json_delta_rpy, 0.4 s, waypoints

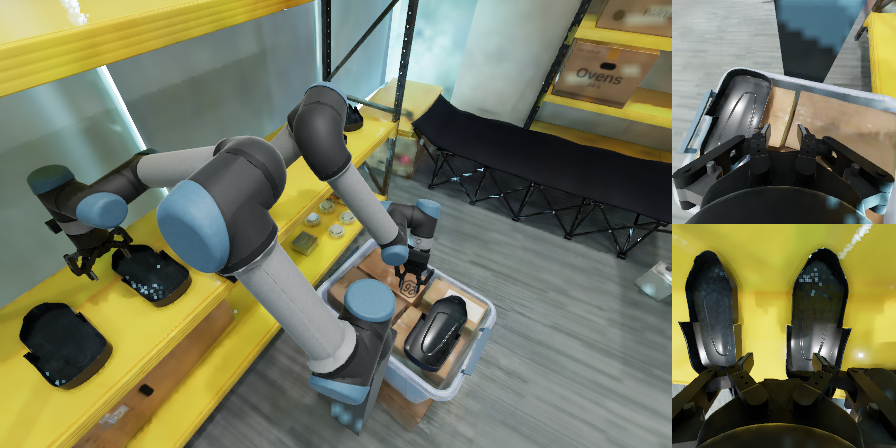R -259 403 153, -7 0 -100, 100 4 -7, 85. L 276 -276 -75, -46 -13 -88, -13 99 -8, 40. Camera -351 -385 848, 58 38 -72, 54 -84 0

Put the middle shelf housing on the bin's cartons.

{"right": {"position": {"x": 0.0, "y": 0.1, "z": 0.2}, "rotation": {"roll": 0.0, "pitch": -0.6, "yaw": 0.3}}, "left": {"position": {"x": 6.3, "y": 10.1, "z": 7.0}, "rotation": {"roll": -0.1, "pitch": 0.1, "yaw": 2.3}}}
